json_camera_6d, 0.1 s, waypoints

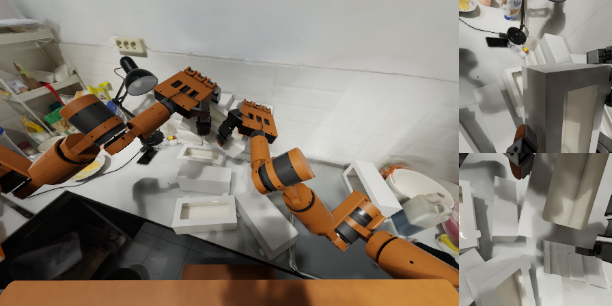R 2 -61 614, -50 65 57, -69 10 -72, 91, tips -125 -32 147, -206 -149 120, -176 -175 120, -145 -197 111. L -108 -115 588, -22 64 74, -35 -76 55, 113, tips -132 40 142, -207 170 113, -182 200 111, -151 223 100. Base. Head 0 45. Camera 708, 0 -72 -70
{"right": {"position": [0.002, -0.061, 0.614], "rotation": [0.526, 0.752, -0.398, -0.687, 0.099, -0.720], "gripper": 0.091, "thumb": [-0.125, -0.032, 0.147], "index": [-0.206, -0.149, 0.120], "middle": [-0.176, -0.175, 0.120], "ring": [-0.145, -0.197, 0.111]}, "left": {"position": [-0.108, -0.115, 0.588], "rotation": [-0.912, 0.139, -0.386, -0.349, -0.758, 0.551], "gripper": 0.113, "thumb": [-0.132, 0.040, 0.142], "index": [-0.207, 0.170, 0.113], "middle": [-0.182, 0.200, 0.111], "ring": [-0.151, 0.223, 0.100]}, "base": [0.000, 0.000, 0.000], "head": [0.000, 0.784]}

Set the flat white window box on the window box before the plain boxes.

{"right": {"position": [0.001, -0.060, 0.613], "rotation": [0.526, 0.752, -0.397, -0.687, 0.100, -0.719], "gripper": 0.089, "thumb": [-0.125, -0.031, 0.148], "index": [-0.206, -0.149, 0.120], "middle": [-0.176, -0.175, 0.120], "ring": [-0.145, -0.197, 0.111]}, "left": {"position": [-0.109, -0.119, 0.587], "rotation": [-0.913, 0.148, -0.380, -0.353, -0.753, 0.555], "gripper": 0.100, "thumb": [-0.130, 0.041, 0.142], "index": [-0.199, 0.164, 0.117], "middle": [-0.169, 0.189, 0.118], "ring": [-0.138, 0.211, 0.108]}, "base": [0.000, 0.000, 0.001], "head": [0.000, 0.781]}
